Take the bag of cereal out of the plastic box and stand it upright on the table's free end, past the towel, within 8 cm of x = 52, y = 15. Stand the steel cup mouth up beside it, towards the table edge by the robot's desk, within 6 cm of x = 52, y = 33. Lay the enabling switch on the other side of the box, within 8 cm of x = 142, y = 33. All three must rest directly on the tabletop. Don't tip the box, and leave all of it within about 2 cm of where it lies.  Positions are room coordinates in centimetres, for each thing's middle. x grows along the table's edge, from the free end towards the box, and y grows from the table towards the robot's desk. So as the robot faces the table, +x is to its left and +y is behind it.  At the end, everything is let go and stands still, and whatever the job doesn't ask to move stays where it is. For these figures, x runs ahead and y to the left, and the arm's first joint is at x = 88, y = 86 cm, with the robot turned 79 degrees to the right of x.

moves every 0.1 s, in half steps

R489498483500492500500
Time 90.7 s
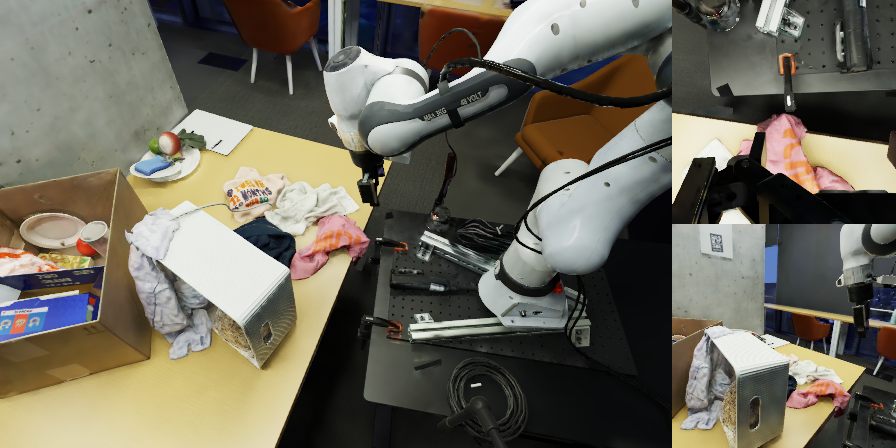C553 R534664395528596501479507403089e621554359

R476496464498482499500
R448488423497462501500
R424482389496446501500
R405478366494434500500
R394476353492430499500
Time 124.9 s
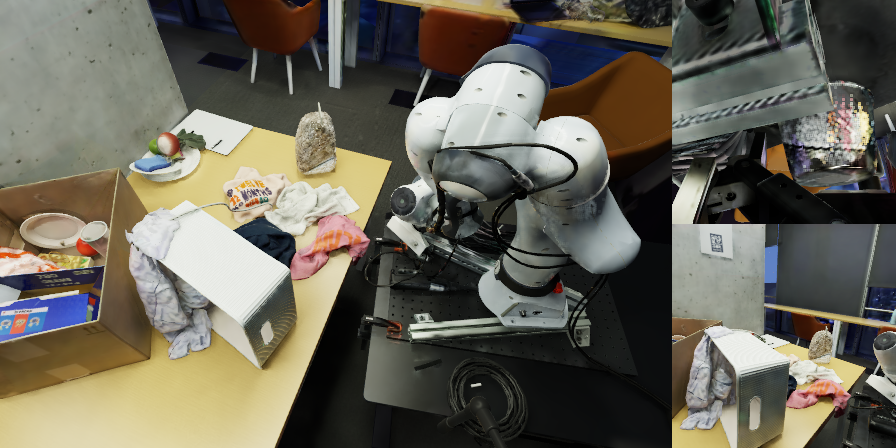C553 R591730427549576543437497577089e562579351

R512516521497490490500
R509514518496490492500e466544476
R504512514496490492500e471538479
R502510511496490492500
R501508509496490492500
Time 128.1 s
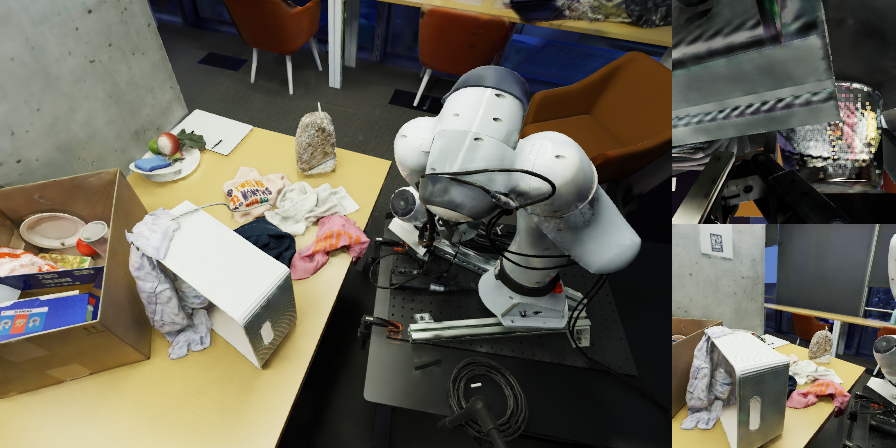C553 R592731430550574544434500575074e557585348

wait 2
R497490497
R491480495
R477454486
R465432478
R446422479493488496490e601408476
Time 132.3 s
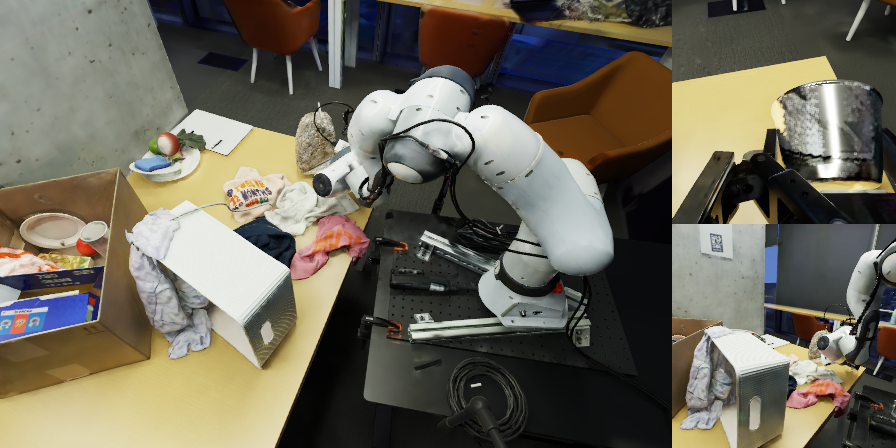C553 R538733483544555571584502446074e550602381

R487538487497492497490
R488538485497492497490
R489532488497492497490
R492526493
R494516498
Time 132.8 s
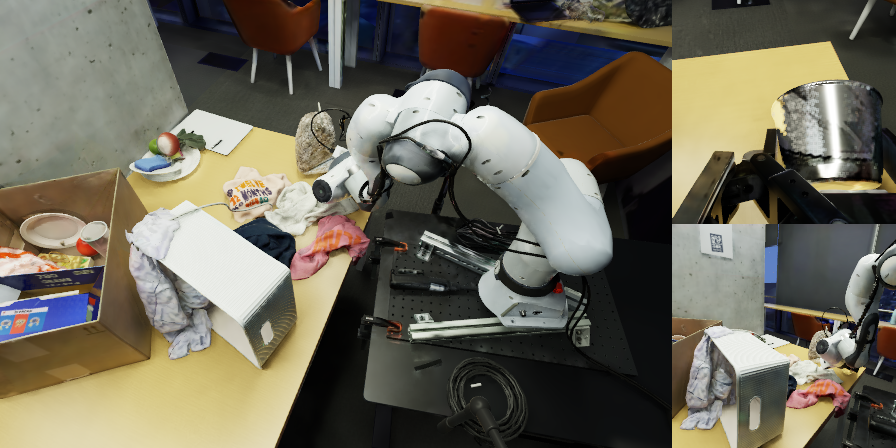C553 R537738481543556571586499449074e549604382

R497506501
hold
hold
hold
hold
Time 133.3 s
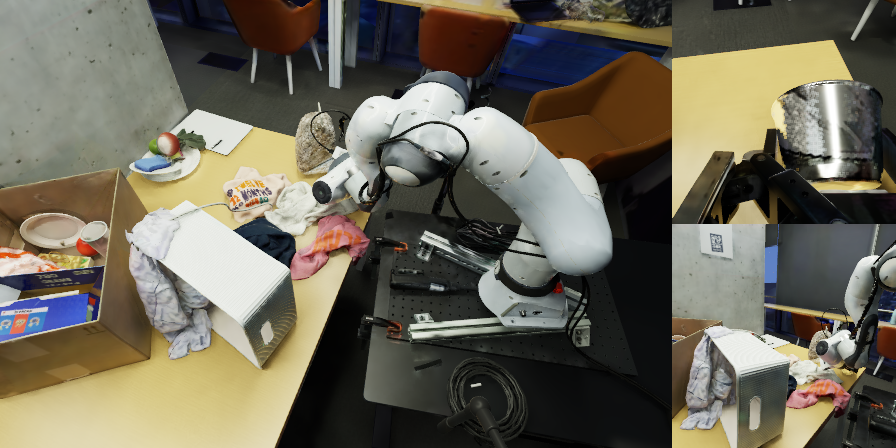C553 R536738481543555572586499449074e549605382

hold
hold
R499498497499500502516
R499498497499500502516
R501498498499500502516
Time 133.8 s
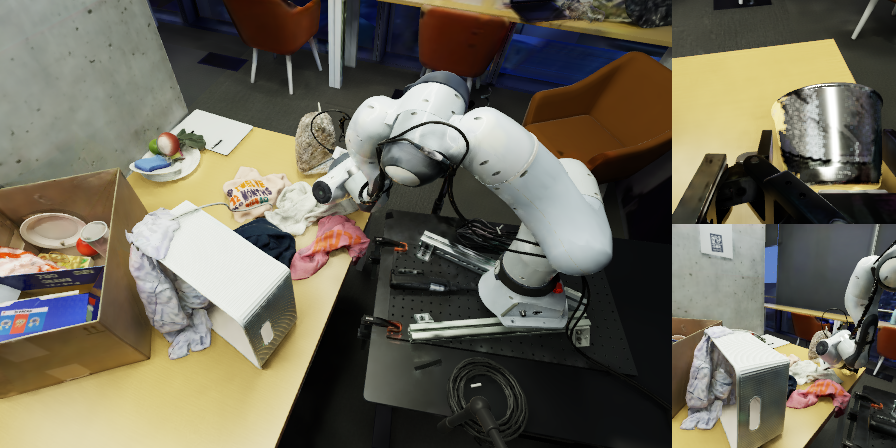C553 R536738481543555571586500449085e549605382

R501498498499500502509
hold
R503496499
R505496498
R505498498
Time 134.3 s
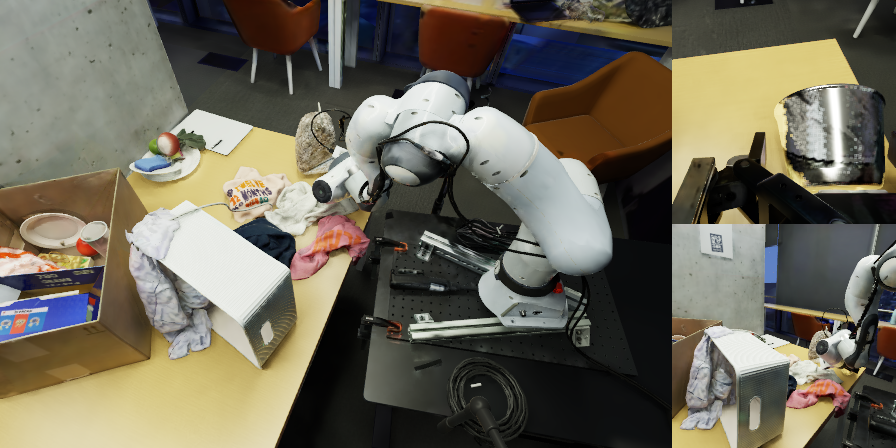C553 R536738482542556571586501449089e549605382

R506500496
R504500495
hold
R499500497492500504500
R499500497485500507500
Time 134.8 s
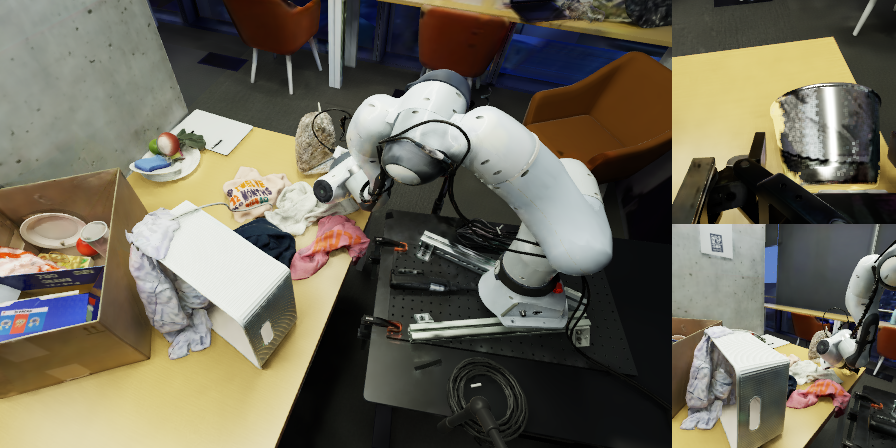C553 R536738481541557571586501449089e550604384

R497502497466500520500
R499502496448500529500
R503502492433502536500
R503496491425502540500
R499494489422502543500
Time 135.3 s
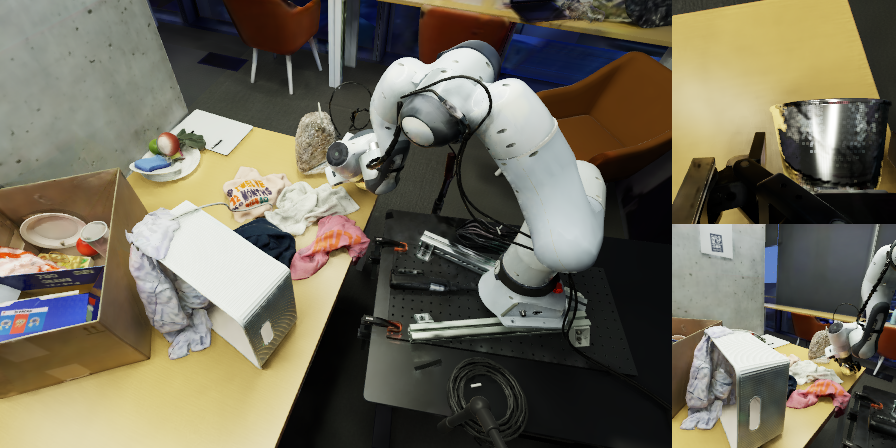C553 R536740481528584547586501448089e563595397

R494494487423500545500
R491498484423498545500
R488502481425496546500
R488506479433496540500
R486510480440496534500
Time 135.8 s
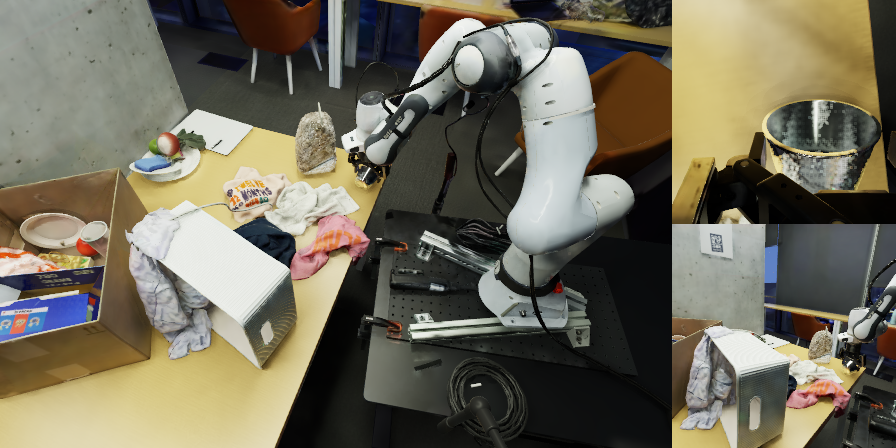C553 R538737480502600506585501447089e591590417

R478514484453496526500
R472520484462496519500
R469526485473496512500
R469526485480496508500
R473522486485498506500
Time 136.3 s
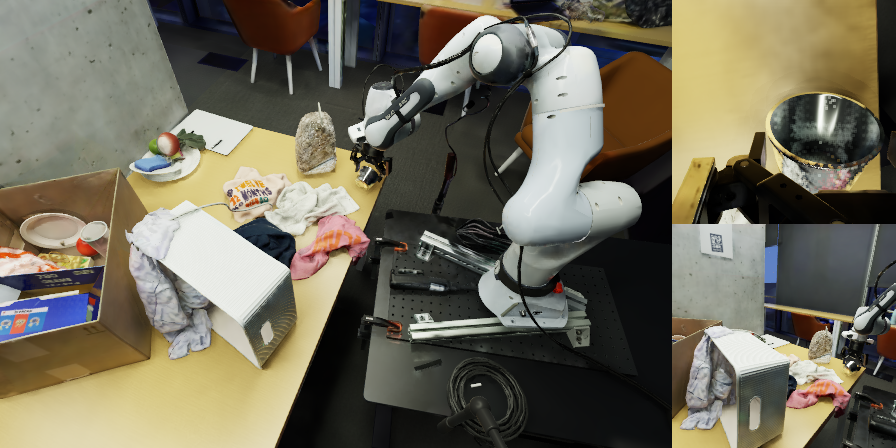C553 R537737479494600492585501448089e600592423

R477518488488498504500
R482516490488498504460
R485514495490498503460
R490512499493500502460
R496508501496500501460
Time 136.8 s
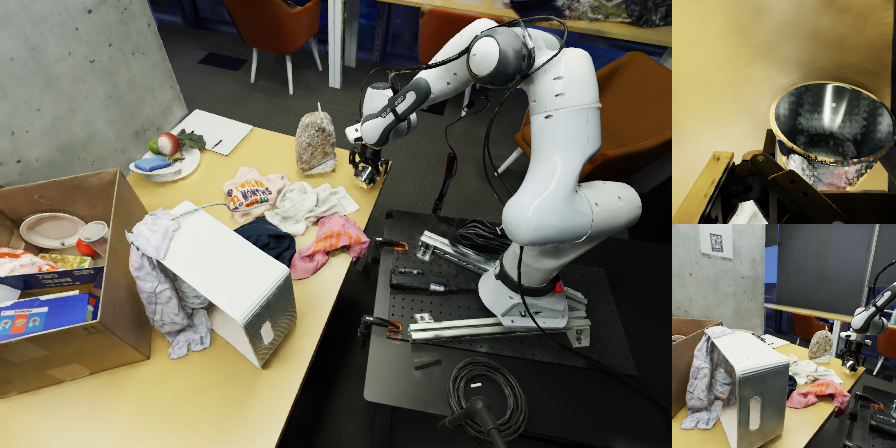C553 R535739478492599487586500448074e600594424

R498508499497500501460
R501508498499500502460
R501508498499500502460
R501508496
R501508496
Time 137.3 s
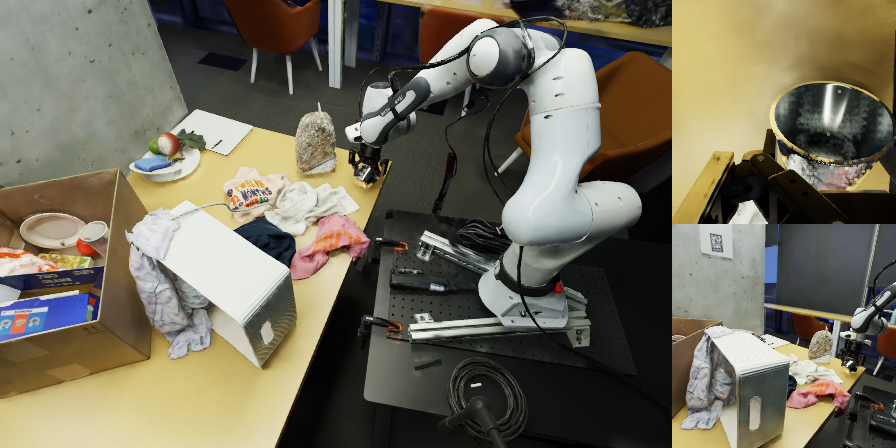C553 R534738478492599487586500448074e599595424

R501508496
R501508496
R501508496
R501508496
R501508496
R501508496
R501508496
R501508496
R501508496
R501508496
R501498498508496496490
R503488499513492494490
R504472501531484485490
R506456506548478476490
R509458511565478472490
R511458510576482471490
R511460510579484474490
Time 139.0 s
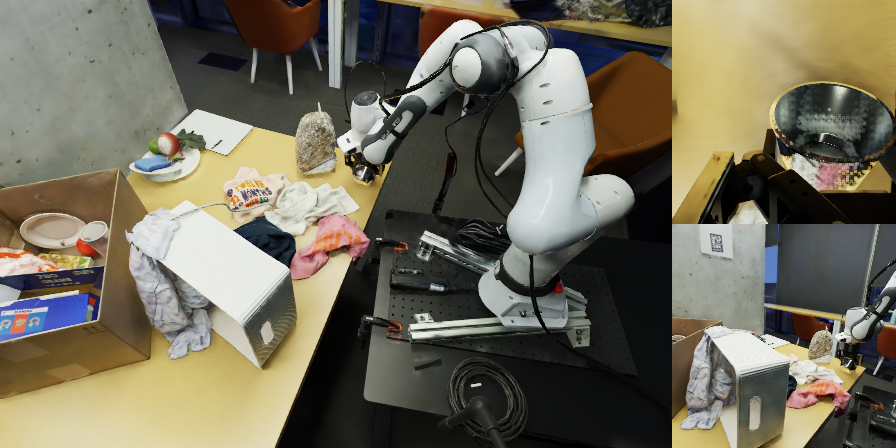C553 R534738482507598516592499461074e586591415

R512464508577484478490
R510466508576486482490
R505468510575486484490
R500474513573484485490
R497482514572484487490
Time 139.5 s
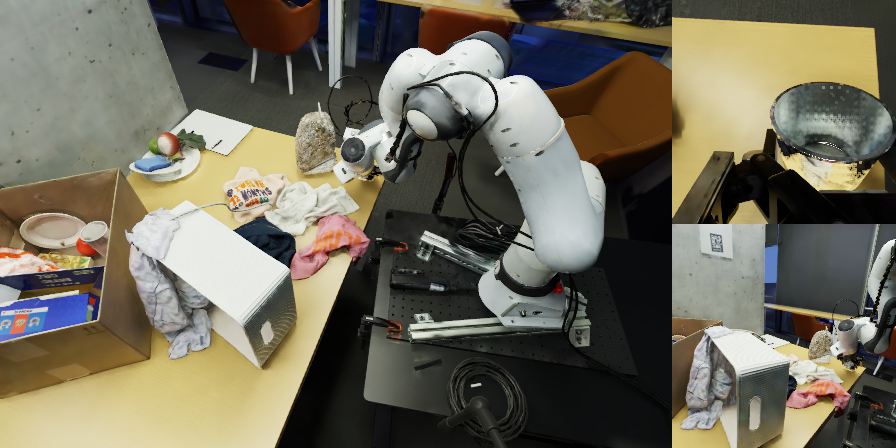C553 R536734485519577561596499472074e561593393

R495492515563484488490
R499494521558488490490
R496500524544490494490
R496504524532492498490
R497506520518496502490
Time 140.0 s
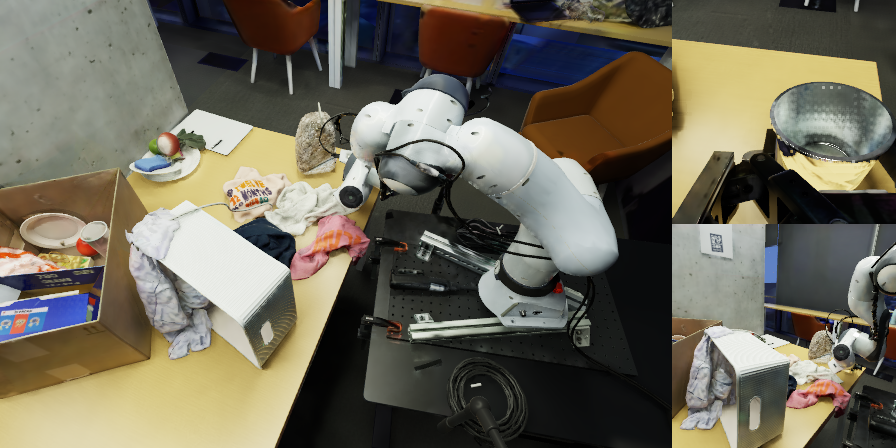C553 R536737486520554582598496479074e547606378

R498504518511498506490
R499506510504498508490
R500508506501500509490
R501508503499500508490
R501508498499500508490
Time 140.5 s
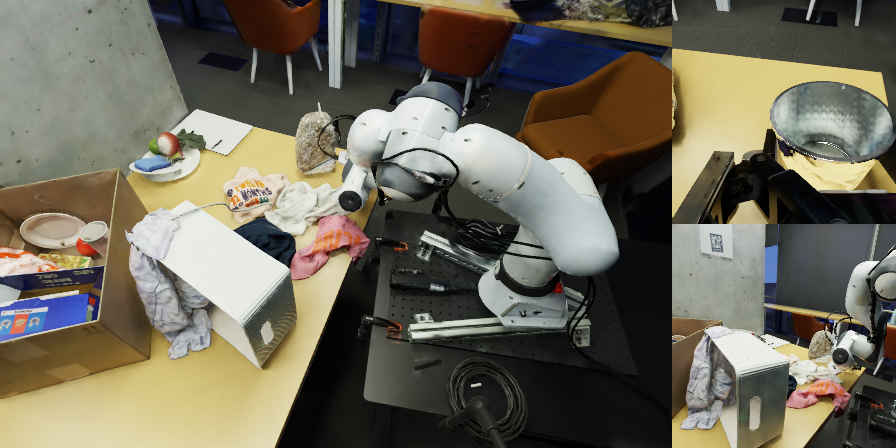C553 R536737488520550584598496479074e546609377

R501508496499500510490
R501508496499500510490
R501508496497500508490
R501508496497500508490
R501508496497500508490
R501508496497500508490
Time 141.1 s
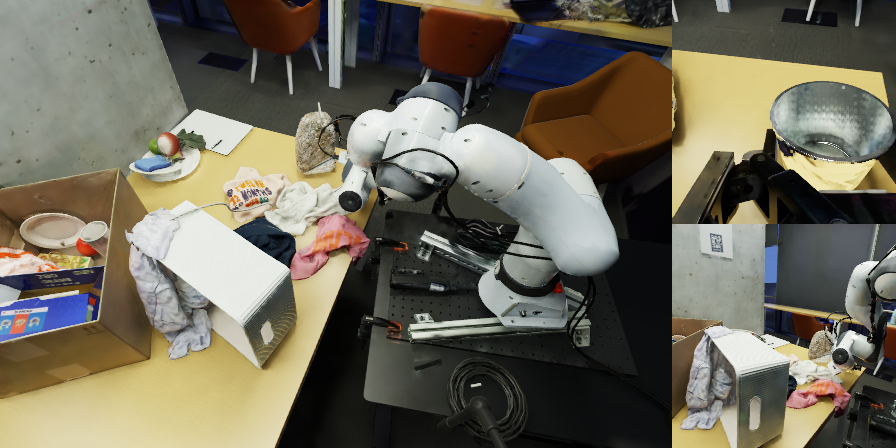C553 R536737488520550584598497479074e546609377

R501508496497500508515
R501508496497500508515
R501508496497500508515
R501506496497500508508
R497500497497500508500
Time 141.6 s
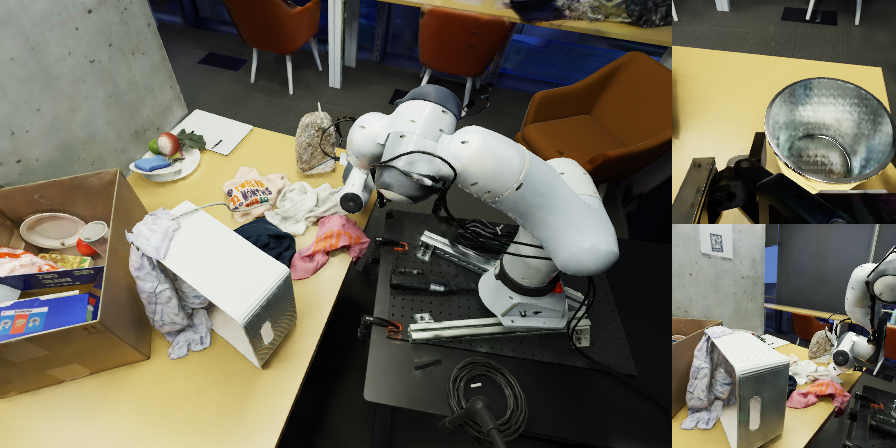C553 R537739488519550584598498479089e545610377

R496494499497500508500
R496492501
R499490502
R502490501
R503492499
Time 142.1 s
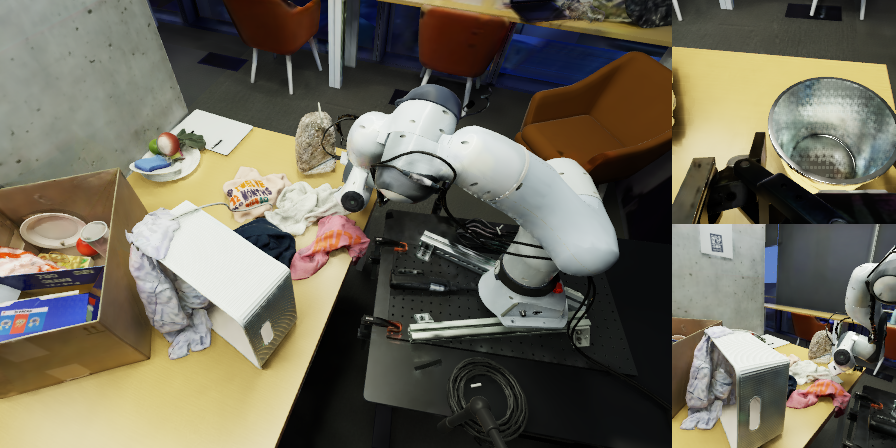C553 R536739488518551584598500479089e546610377

R501494496
R504496495
R506498496
R506498496
R506500496
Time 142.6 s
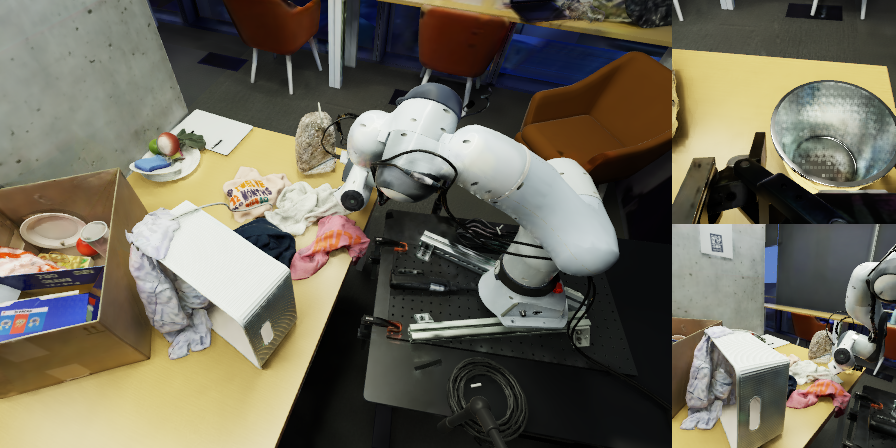C553 R536738488517551584598501479089e546609377

R506500496
R503500497
hold
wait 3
R496494488
R495486479
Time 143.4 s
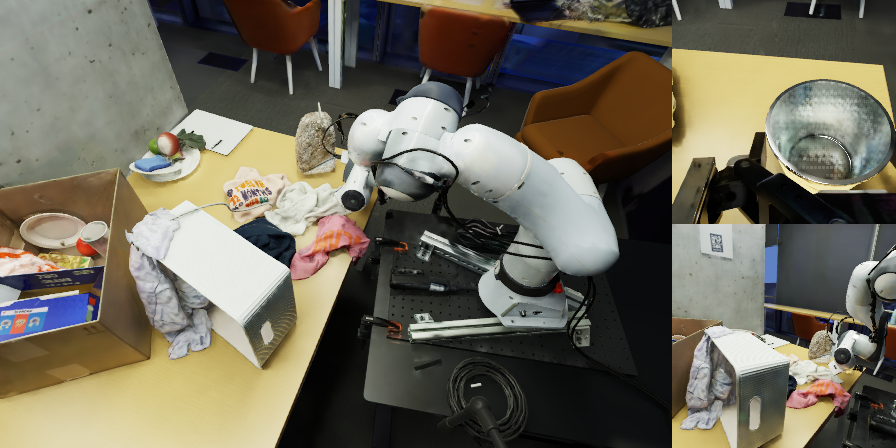C553 R536738487518552584598501479089e546608376

R490466454
R487446434
R490430412492506504500
R499420398482516511500
R516416387465532522500
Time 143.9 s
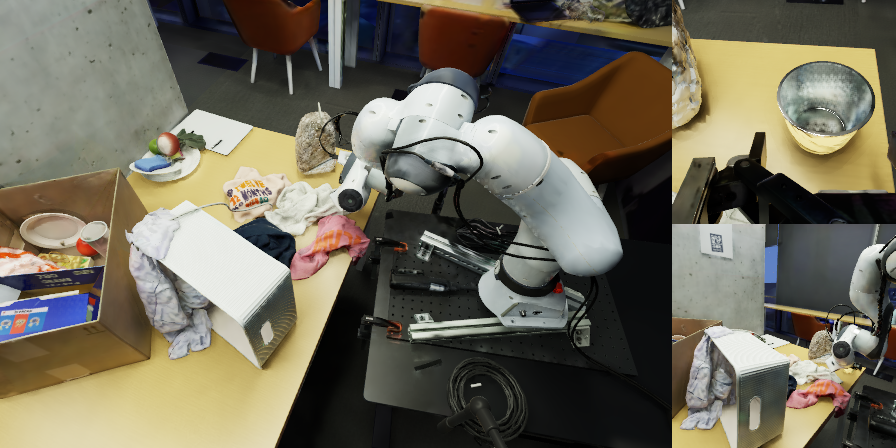C553 R532731475517558580597504476089e551597372

R529416379448542529500
R537420373434548537500
R541422370429550541500
R541422370426550544500
R539422368427550545500
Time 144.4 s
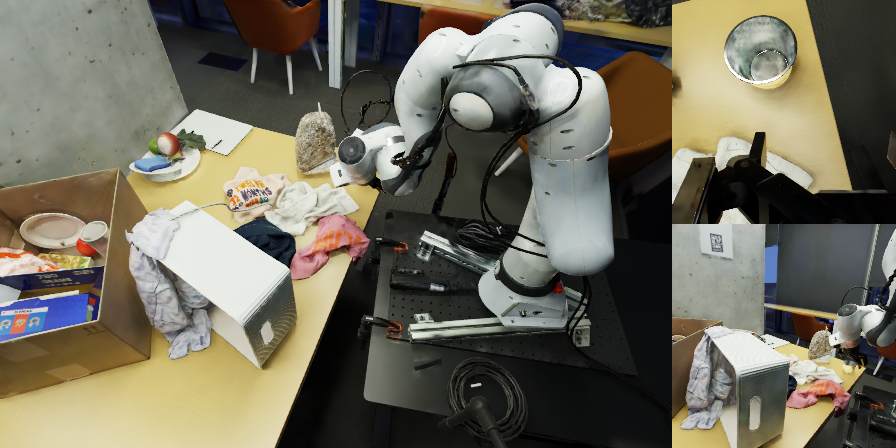C553 R536718454519587546583510445089e575572377

R539428361430548544500
R539434357435548541500
R548450349448550529500
R554464343456552517500
R562484331470556500492
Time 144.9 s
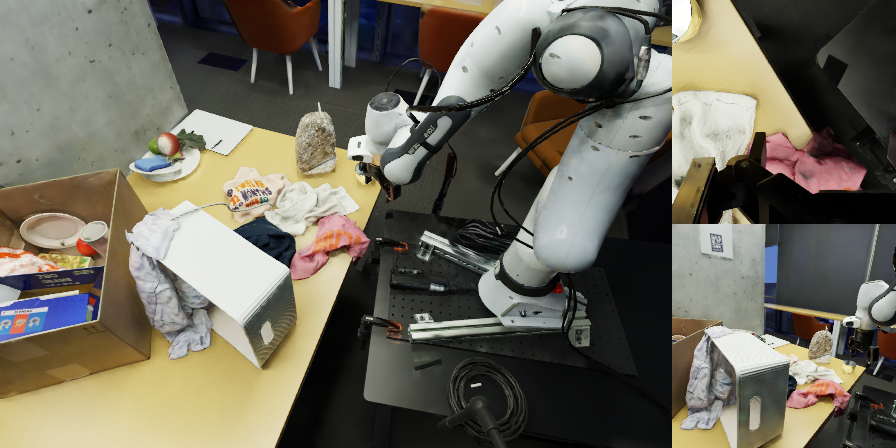C553 R541707431506599510559505420088e599558374

R568498322481558487492
R573508318493562477489
R575514314500564468495
R577514319504564463491
R578514324507566462495
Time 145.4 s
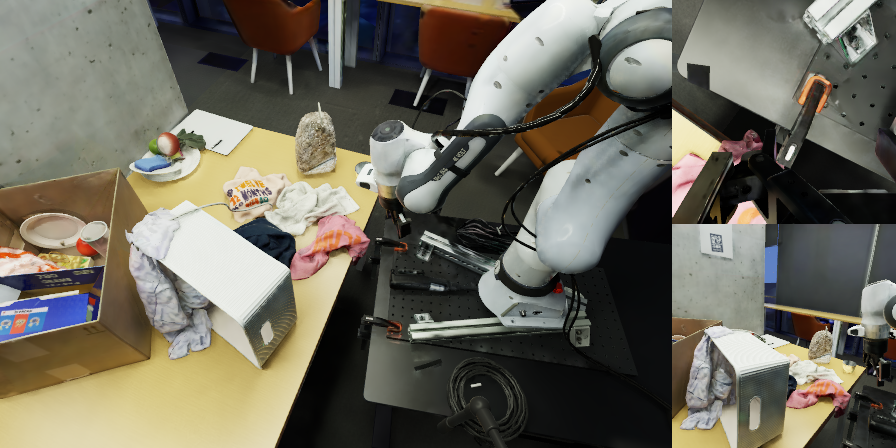C553 R553708398521598502526496404073e609555365

R578514330509566461490
R578514328507566460495
R574526348505558466493
R568536369504550470500
R562554413502536477500
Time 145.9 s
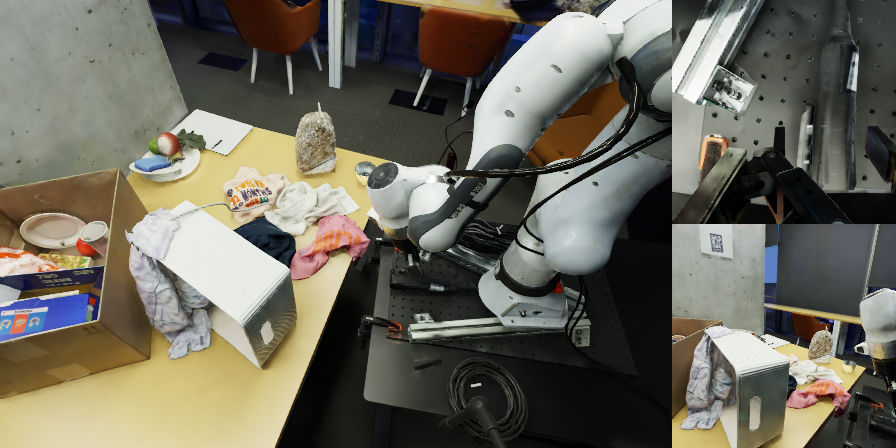C553 R564711372538592499494501400062e609555360

R557568446498524482500
R541566468496516488500
R529560476497512490500
R519542483496512492500
R512530485498510495500
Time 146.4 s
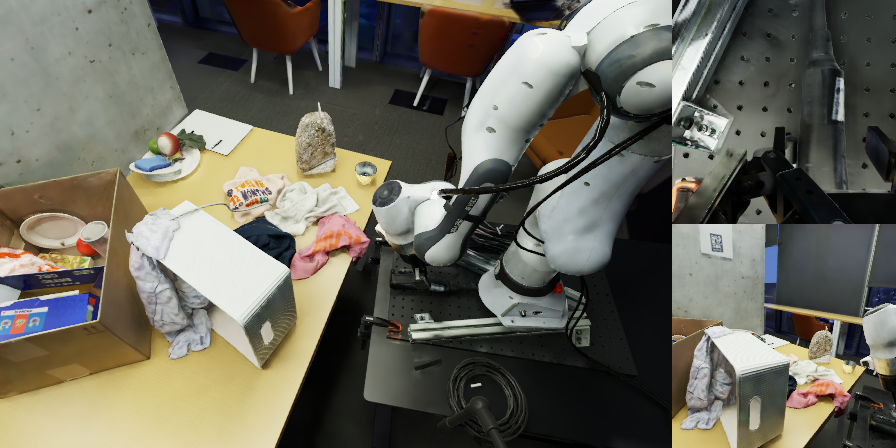C553 R570719368542591497490501401062e601556362

R506520487498510495500
R504516489498510495500
R504514489498510495500
R504514489498510495500
R503514491499508496500
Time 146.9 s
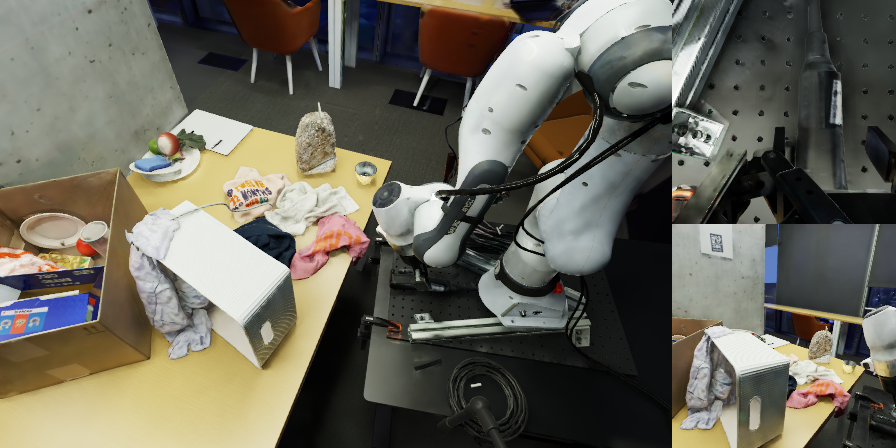C553 R571720367543590495487500401062e599557362

R500510494499506497500
R498506495
R494502498
R496500501
hold
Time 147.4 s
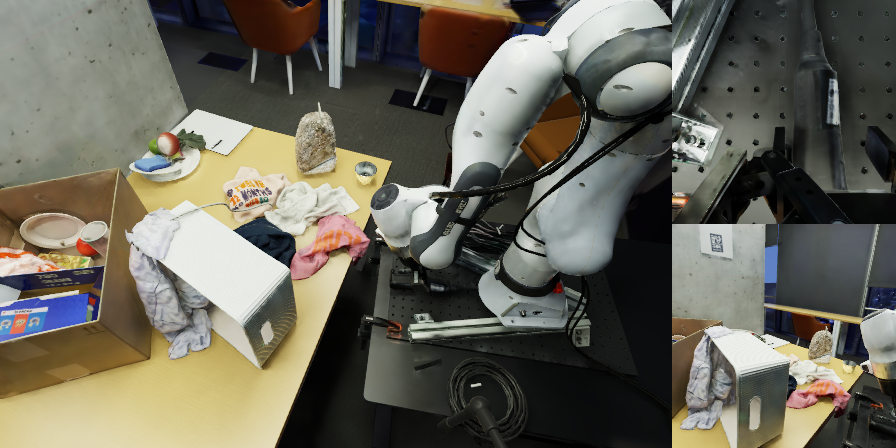C553 R571721367544590493485500401062e597558363

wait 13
R506500500500496500500
R511504499
R513506498501494498500
R515510499501494498500
R517514500501492498500
R516516501501492498500
